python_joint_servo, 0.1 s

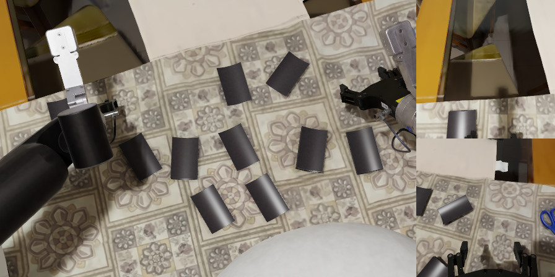R joints -12 53 2 -116 62 49 -15, 451 -306 100, 70 14 -70, 20 -98 0, 69. L joints -74 39 98 -89 -125 16 55, 534 181 50, 51 5 -86, 8 -100 -1, 60. Camera 110 61 1080, 30 -7 -95, -23 -97 0
right.servo_j([-0.210, 0.917, 0.036, -2.031, 1.080, 0.853, -0.268])
right.gripper.move(0.069)
left.servo_j([-1.289, 0.672, 1.703, -1.548, -2.180, 0.287, 0.966])
left.gripper.move(0.060)

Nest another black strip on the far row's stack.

left.servo_j([-1.283, 0.628, 1.698, -1.554, -2.186, 0.259, 1.003])
